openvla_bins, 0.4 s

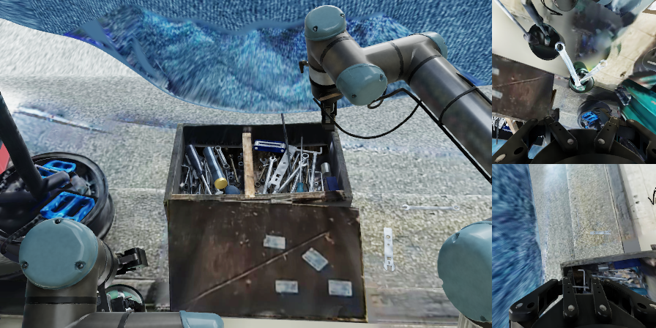R 201 -102 1102, 18 51 84, -13 86 -49, 34. L -241 186 784, -13 30 95, -95 23 -20, 88. Camera 1097, 0 -69 -73

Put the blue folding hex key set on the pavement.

62 133 132 132 131 127 98 128 128 128 128 128 128 255
